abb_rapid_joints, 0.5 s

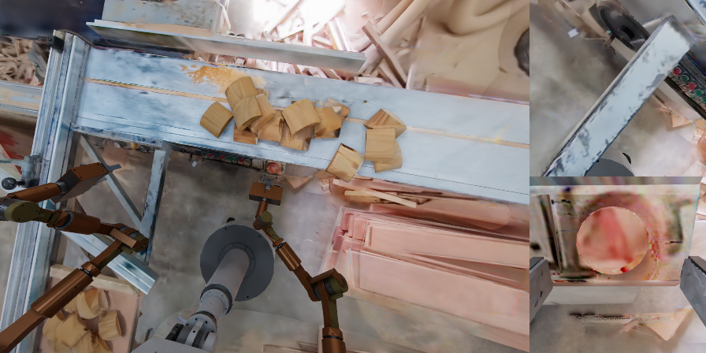R joints 133 -92 -133 -60 -13 56 68, 636 -135 -212, 73 -1 -68, 0 -100 1, 57. L joints 40 102 -105 -116 16 137 -38, 538 453 124, 32 0 -95, 64 -74 22, 84. Base. Head 0 34. Camera 638 -187 762, 0 8 -100, 19 -98 -8
T_ROB_R: MoveAbsJ [133.2,-91.8,-133.5,-60.3,-13.0,56.4,67.7], vmax, fine, tool0;
T_ROB_R: g_MoveTo 57.5;
T_ROB_L: MoveAbsJ [39.9,102.0,-104.8,-116.5,15.7,136.8,-38.3], vmax, fine, tool0;
T_ROB_L: g_MoveTo 84.0;
Set_base [0.0,0.0,0.0];
Set_head [0.0,33.9];

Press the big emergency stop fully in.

T_ROB_R: MoveAbsJ [135.8,-93.1,-133.9,-52.5,-12.7,51.3,69.4], vmax, fine, tool0;
T_ROB_R: g_MoveTo 28.2;
T_ROB_L: g_MoveTo 82.9;
Set_base [-0.1,0.0,0.0];
